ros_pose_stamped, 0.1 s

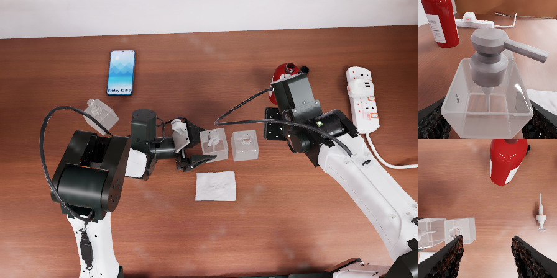R 358 -146 177, 53 0 -85, -4 -100 -3, 51. L 356 22 47, 14 -96 -25, -99 -14 0, 62. Camera 12 24 899, 39 0 -92, -3 -100 -1
right_pose: {position: {x: 0.3584, y: -0.1464, z: 0.1767}, orientation: {x: -0.961, y: 0.022, z: -0.276, w: 0.007}}
right_gripper: {position: 0.0511}
left_pose: {position: {x: 0.3562, y: 0.0220, z: 0.0469}, orientation: {x: 0.597, y: -0.517, z: 0.462, w: 0.402}}
left_gripper: {position: 0.0622}

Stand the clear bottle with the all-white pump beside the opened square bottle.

right_pose: {position: {x: 0.3608, y: -0.1109, z: 0.1698}, orientation: {x: -0.975, y: 0.057, z: -0.215, w: 0.001}}
right_gripper: {position: 0.0578}
left_pose: {position: {x: 0.3509, y: 0.0202, z: 0.0384}, orientation: {x: 0.599, y: -0.520, z: 0.450, w: 0.410}}
left_gripper: {position: 0.0840}
